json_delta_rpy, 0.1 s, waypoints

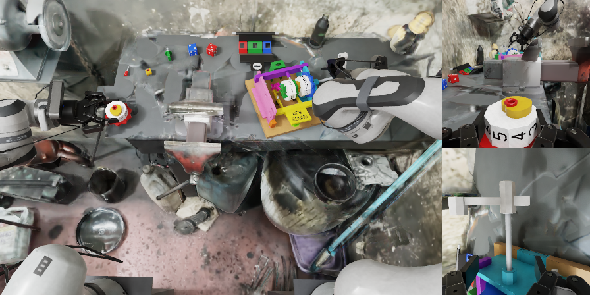R 661 -333 97, 62 16 -77, -74 -21 -64, 72. L 558 332 61, 11 -99 -10, -99 -11 0, 63. Camera 72 -2 922, 39 0 -92, 2 -100 1

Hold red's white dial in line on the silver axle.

{"right": {"position": {"x": -1.4, "y": -1.3, "z": -0.4}, "rotation": {"roll": -0.8, "pitch": 1.3, "yaw": 0.0}, "grip": 0.81}, "left": {"position": {"x": -0.1, "y": -0.1, "z": 0.0}, "rotation": {"roll": -0.5, "pitch": -0.3, "yaw": 0.2}, "grip": 0.25}}
